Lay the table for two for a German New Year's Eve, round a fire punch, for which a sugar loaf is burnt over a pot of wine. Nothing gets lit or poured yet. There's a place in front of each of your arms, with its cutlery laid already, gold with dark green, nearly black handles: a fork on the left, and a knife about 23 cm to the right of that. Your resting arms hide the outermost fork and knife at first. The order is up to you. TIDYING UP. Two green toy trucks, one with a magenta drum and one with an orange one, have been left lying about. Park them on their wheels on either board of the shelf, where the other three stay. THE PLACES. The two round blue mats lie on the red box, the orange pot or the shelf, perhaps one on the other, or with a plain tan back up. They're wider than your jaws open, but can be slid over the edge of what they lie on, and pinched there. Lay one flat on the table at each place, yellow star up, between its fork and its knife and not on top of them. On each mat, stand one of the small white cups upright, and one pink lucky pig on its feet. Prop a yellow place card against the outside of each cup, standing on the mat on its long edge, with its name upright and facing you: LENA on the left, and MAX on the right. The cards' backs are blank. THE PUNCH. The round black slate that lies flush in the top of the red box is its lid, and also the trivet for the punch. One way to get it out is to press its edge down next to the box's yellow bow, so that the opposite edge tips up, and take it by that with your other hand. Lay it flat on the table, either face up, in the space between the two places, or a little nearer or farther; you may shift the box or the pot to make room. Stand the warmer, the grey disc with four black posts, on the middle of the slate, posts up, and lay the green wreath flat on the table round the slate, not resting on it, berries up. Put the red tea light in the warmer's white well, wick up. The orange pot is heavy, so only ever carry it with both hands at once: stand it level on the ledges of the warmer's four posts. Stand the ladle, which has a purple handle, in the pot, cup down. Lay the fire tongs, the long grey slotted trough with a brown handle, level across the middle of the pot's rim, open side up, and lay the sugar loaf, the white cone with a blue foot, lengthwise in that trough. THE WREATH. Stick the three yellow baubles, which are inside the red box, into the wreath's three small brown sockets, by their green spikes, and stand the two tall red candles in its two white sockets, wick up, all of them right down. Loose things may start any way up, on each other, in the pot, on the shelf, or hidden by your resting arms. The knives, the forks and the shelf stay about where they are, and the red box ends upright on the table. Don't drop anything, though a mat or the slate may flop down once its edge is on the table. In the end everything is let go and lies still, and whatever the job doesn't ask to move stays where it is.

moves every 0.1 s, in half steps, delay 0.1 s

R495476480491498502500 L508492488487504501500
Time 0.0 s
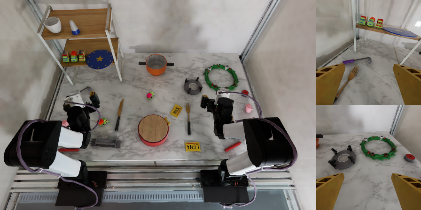C560 R575695373514541590599500485093 L408683368471515594594487531093

R491454460483494501500 L515484477477510502500
R486426440477492502500 L524466465470514502500
R480418432472490503500 L532466461465518505500
R478430423460488503500 L533482457455520506500
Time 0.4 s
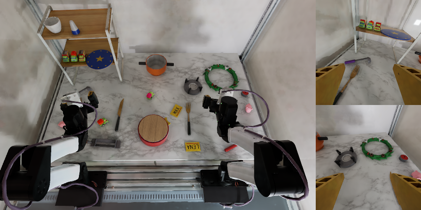C560 R575685368513543589599500486093 L409675364473518594595488530093

R481444412449488502500 L533494449446520506500
R482442403441490502500 L535490441438522505500
R481432397437488503500 L537480436436524505500
R479422398439488503500 L543470429430528503500
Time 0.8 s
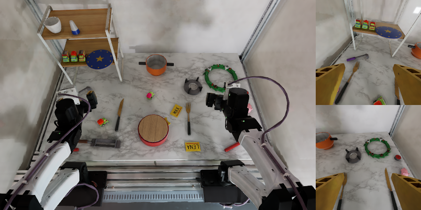C560 R572666358507558581600499492093 L413665358481536591597494523093

R481418399438490505500 L545466421427530502500
R482436418447490504500 L552462419423532501500
R485454437453492503500 L553464422421532500500
R491492452464496502500 L550476435427530500500
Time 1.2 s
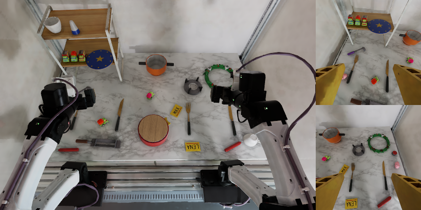C560 R570649350503570571600500496093 L419652352491556583599498512093

R493506460475496501500 L542488447435526500500
R495508467485498502500 L526506453454518501500
R495496480493498502500 L516508459471512500500
R495490488 L508508465484508499500
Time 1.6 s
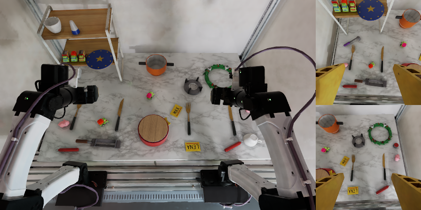C560 R569651346502579561600499497093 L424649349498576565600500502093

R494488490 L507500477492508500500
R495486495 L506492485496506501500
R497490497 L505490489
R499492498 L504490493
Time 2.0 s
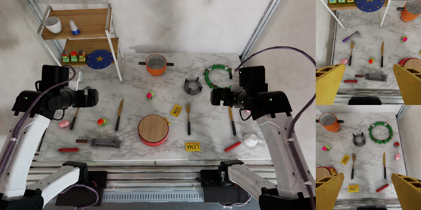C560 R569650345501580560600500498093 L425650346499580560600500501093

L503494497
L503498497
hold
hold
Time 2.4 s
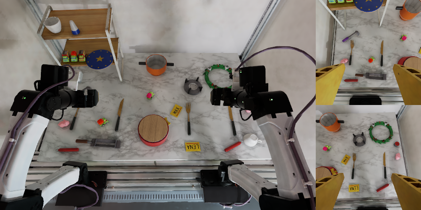C560 R569650345501580560600500498093 L425650345500580560600501499093

hold
hold
hold
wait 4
R474530503496492522460 L529520506497508497500
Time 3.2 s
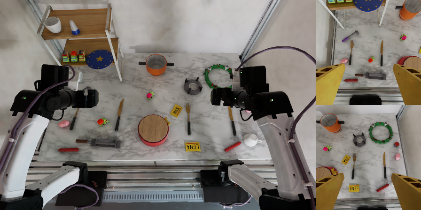C560 R569649345501580560600500498093 L425650345500580560600501499093

R448558506492484543460 L557544510491514493500
R416602501480476569460 L595572508481526493500
R397630498471470587477 L616598508473532492500
R381636495468466599486 L631612506466538495500
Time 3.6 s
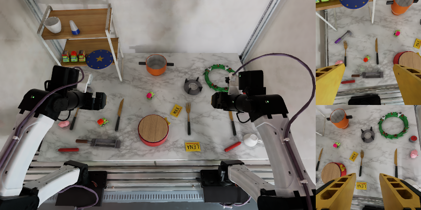C560 R562659344481582554598520504039 L436654345508583555599499486093

R372630497470466606500 L634612505466538495500
R373624495469466608500 L634608505468538497500
R375616494469468608500 L632608502467536499500
R395592497475474595500 L633608500468536501500
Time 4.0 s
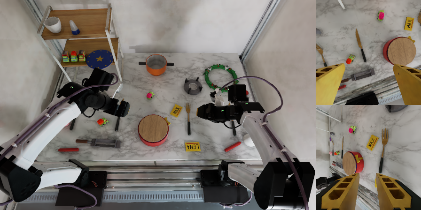C560 R544684340437572529576564505031 L457670344519592535592495462093

R411570498481480582500 L632602502468536501500
R431540501492486566500 L624582508475534499500
R440528498495488553500 L611570511479530500500
R448518493497492541500 L579554506485522500500
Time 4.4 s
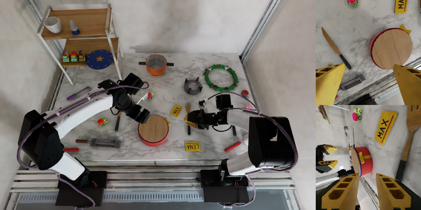C560 R532699340414549514549587497031 L478686343520597514583490446093

R453514491495494532500 L555544503487516501500
R456510487495494524500 L527530501492508500500
R460510487495494517500 L512522501494504500500
R473508484495496511500 L504518499
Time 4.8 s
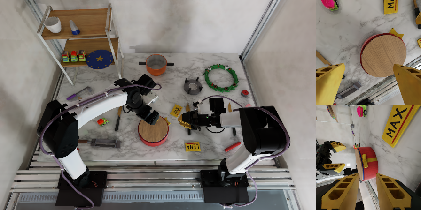C560 R525701341408538511538592497031 L486690344522597508579488440093

R488510482493498509500 L504518499
R497510480492500506500 L502518499
R500514477492498506500 L502518499
R501516475493498504500 L502518499
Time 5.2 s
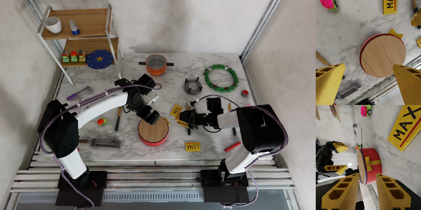C560 R522700342407536512536593498031 L487690344522597508579487440093

R501516475493496504500 L502512501
R502514478493496504500 L500504500
R501508488
R502502494
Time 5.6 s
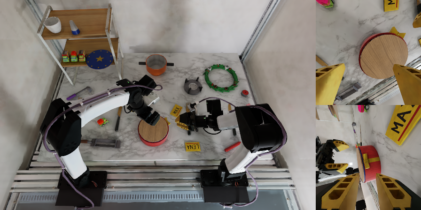C560 R522702339407534509534594495031 L487692344521598506578487439093

hold
hold
hold
hold
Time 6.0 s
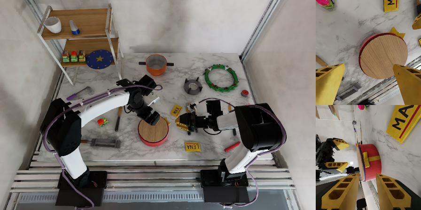C560 R522701338406534509533594496031 L487692344521598506578487439093

L501526498
L502552499
L507556490499502502500
L512552480497506503500
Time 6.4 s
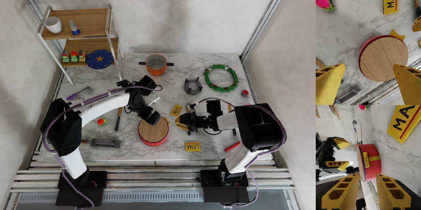C560 R522701338406534509533594496031 L488694345522597507578487439093

L517532476497508503500
L517520476499508502500
L506518479497506503500
L498518485
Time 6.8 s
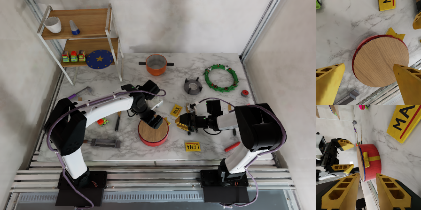C560 R522701338406534509533594496031 L492697342523597507575486435093

L493520488
L491520487
L491520487496500505500
L491520487496500505500
L493516490
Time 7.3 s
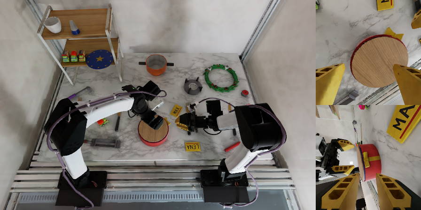C560 R522701338406534509533594496031 L491698342523597507575486435093

L495512495
L497506497
L496502499
hold
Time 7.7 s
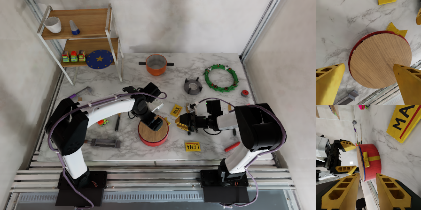C560 R522701338406534508533594496031 L491700341522597505575487435093

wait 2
L504500495500500500500
L509500490500504500500
L516500482500506500500
L519498476500508500500
L520498474500510500500
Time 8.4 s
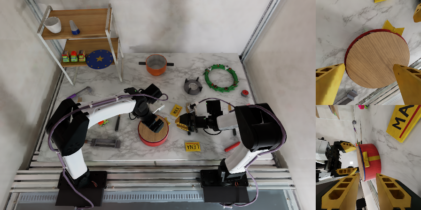C560 R522702338406534508533594496031 L492700339522598504573487433093

L522500475500510500500
L520498474500508500500
L519498476500508500500
L513498485
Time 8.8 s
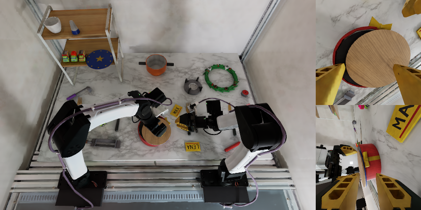C560 R522702338406534508533594496031 L496700334522598503569487429093

L506498493
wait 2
L496482505
L493466509500496500500
L493452509
L495436511
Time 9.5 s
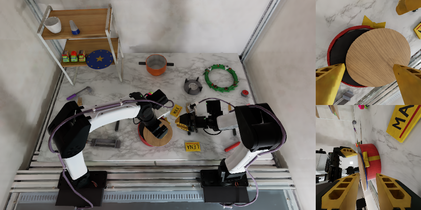C560 R522702338406534508533594496031 L497699333522598503568487428093

L494444507
L491456504
L487468501
L491468502
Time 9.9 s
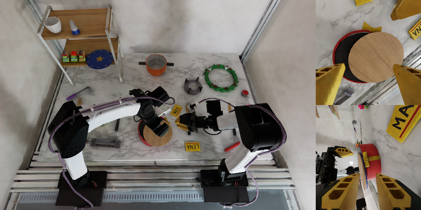C560 R522702338406534508533594496031 L498696334522598503568487428093

L493468504
L495468505
L496470505
L496474505
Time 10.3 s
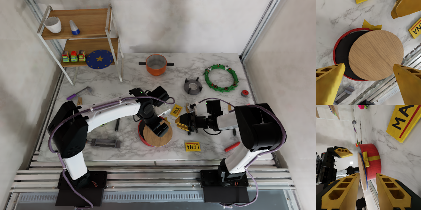C560 R522702338406534508533594496031 L497695333521598502568487428093

L496482505
L497492503
hold
hold
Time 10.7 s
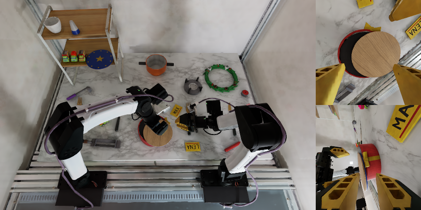C560 R522702338406534508533594496031 L497691334522597503568487428093

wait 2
R491500489501496498500 L485478500502494499500
R483502479501492498500 L466456501505488497500
R479502471501490498500 L415448501512472495500
R475500464500486500500 L370452498516458494500
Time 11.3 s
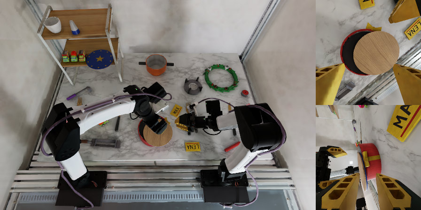C560 R521702337406534507534594496031 L495687334524597506571486431093

R475500464500486500500 L334474492518446497500
R477500462500486500500 L330484499519442499500
R479500463500488500500 L334488500520440502500
R481500465500488500500 L335490503522440504500
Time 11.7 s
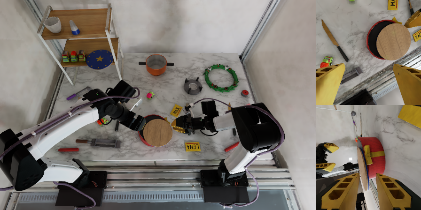C560 R517702334406534500534594499031 L469678334526594523587488452093

R483500466500488500500 L332490500521442508500
R483500466500488500500 L328492497518442509500
R489500472500492500500 L329494495517442513500
R495500480 L330496491515446515500
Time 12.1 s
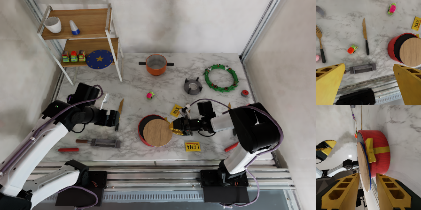C560 R514702330406534495534594500031 L441671335515589544598491485093

R500500485 L349498490512456518500
R500500485 L365500493508462517500
R500500485 L407508497504480514500
R500500485 L438514499501490511500
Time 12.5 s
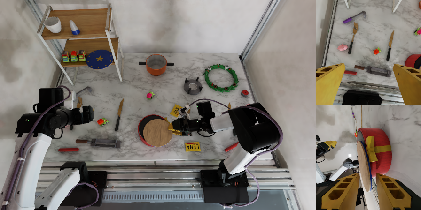C560 R514702330406534494534594500031 L415667333494584554598496518093

R499500487 L474516503498502508500
R500496494 L495516509499508504500
R500494500 L504516509499510502500
R499494502 L506516510499510502500
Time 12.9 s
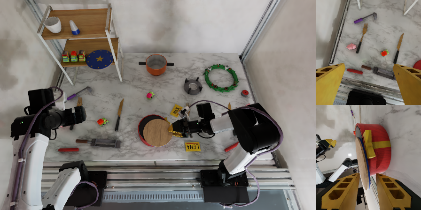C560 R514702328406534493534594500031 L409667332488584553597499523093

L506516510499508502500
L504516509499508502500
L503512511500506500500
L502504513502506501500
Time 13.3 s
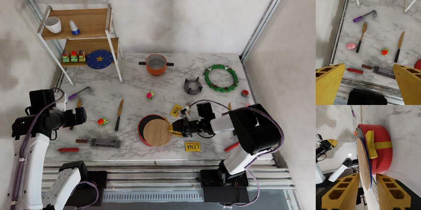C560 R514702328406534494534594500031 L409668332489585552598500521093

L501500513
L499500510
L500500506
hold
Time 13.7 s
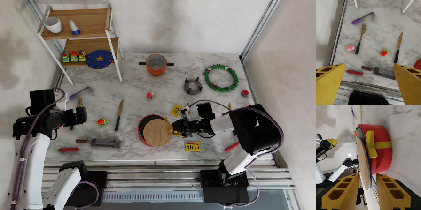C560 R514702328406534494534594500031 L409668333490583554598500519093

hold
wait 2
R500490500502500501491
R499480498504500501491
R499480498502500501482
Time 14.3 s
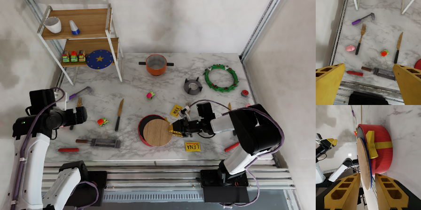C560 R514701328406534494534594502025 L409668333490583555598500519093

R499490496498500499484
R496488499492500498488
R493480504492500498491
R493472502490500497495
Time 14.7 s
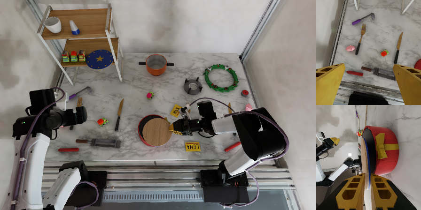C560 R513697328406533495533594506008 L409668333490583555598500519093

R492472500488500497495
R501468498487502494495
R509466496487502494493
R516464501489502495494
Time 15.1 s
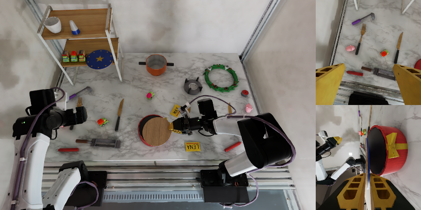C560 R513693328406533494532594506006 L409668333490583555598500519093

R520468504491502495494
R515476506492502498494
R510482507
R505488505
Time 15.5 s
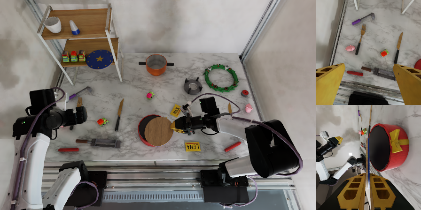C560 R515689327406535493535594503006 L409668333490583555598500519093

R502486509
R501484511
R501484513
R501484511
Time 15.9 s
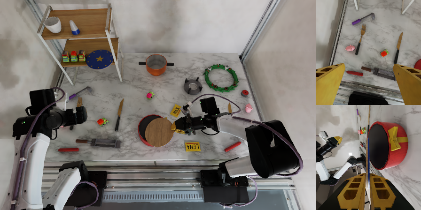C560 R515689327407535493535594502006 L409668333490583555598500519093

R500490506
R500494500
R499496498
R499496498
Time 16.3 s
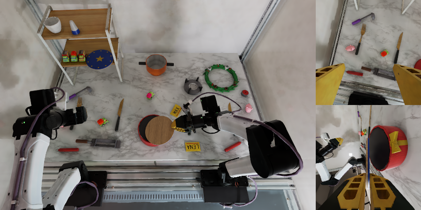C560 R515688328407535494535594502006 L409668333490583555598500519093

hold
hold
hold
hold
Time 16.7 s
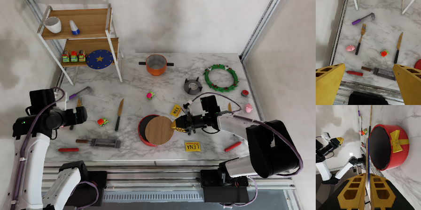C560 R515688328406534493534594501006 L409668333490583555598500519093

hold
R504484499511500484494
R512470495523498469494
R525458501538500453494
R537464502544502442494
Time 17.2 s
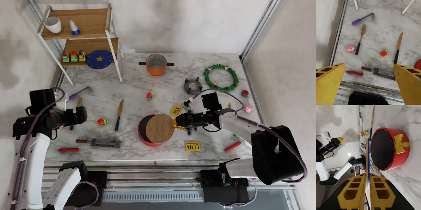C560 R516682329408539496539592510006 L409668333490583555598500519093

R549486502539502434494
R559498504537504429494
R566506508538504426494
R571504512540502424494
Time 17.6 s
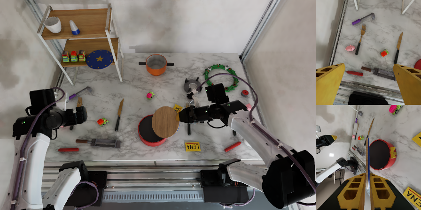C560 R522672331422562511562572533006 L409668333490583555598500519093

R578502518543500421494
R585500524546498419494
R595500531552496411494
R604498536556496404494
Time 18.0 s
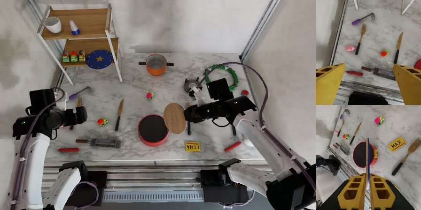C560 R529669333442578524577544546006 L409668333490583555598500519093

R615498541564494393494
R625496550568494386494
R630502554567496380494
R630510556569500376494
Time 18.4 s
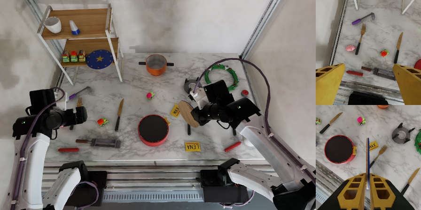C560 R543667337480585548579486559006 L409668333490583554598500519093

R622528553565504375494
R613530555569506376494
R596536556566510384494
R581540552567512394494
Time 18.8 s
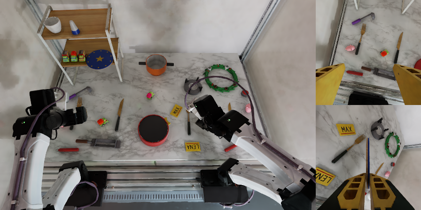C560 R557679340520572566550434556006 L409668333490583554598500519093

R556542543557514423494
R538542534546514447494
R521528527539514472494
R514526523535514485494
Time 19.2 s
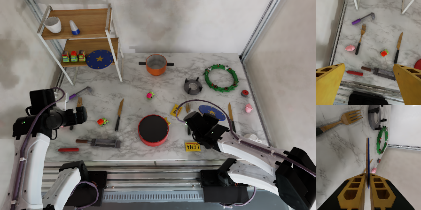C560 R562692343539554574525416548006 L409668333490583554598500519093

R515522515529514492494
R516520509525512493494
R517514507523512492494
R520514504521512491494
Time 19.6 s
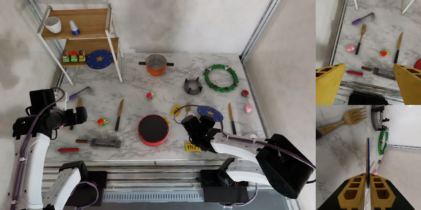C560 R562698345540551576525414545006 L409668333490583554598500519093

R521518500517512490494
R523524492513510489494
R524520490510508488494
R525516486507508490494
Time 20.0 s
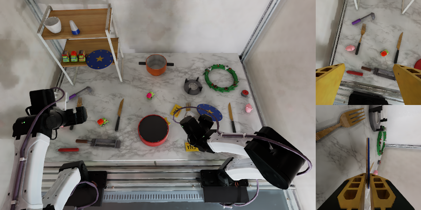C560 R562699347542546578525411539006 L409668333490583554598500519093

R523514484503506490494
R523512484503506490494
R523514484503506490494
R523514484503506490494
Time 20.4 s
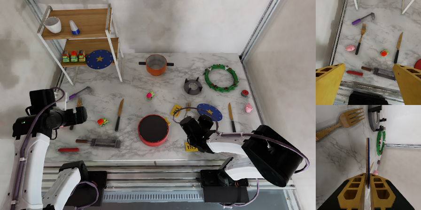C560 R562700347542545579526411537006 L409668333490583554598500519093

R523512484501506490494
R521508485499506489494
R518506488498504491494
R510504493497502495494
